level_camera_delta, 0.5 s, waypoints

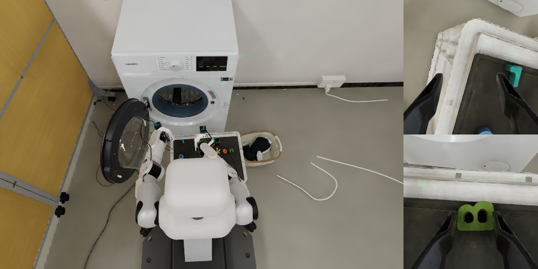R 14 1117 552, -10 73 68, 99 1 15, 28. L -169 1086 537, 13 89 45, 89 -30 34, 40. Camera 1608, 1 89 46, 100 -1 0

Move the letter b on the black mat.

R500499502501501499501 L500500500500500500500
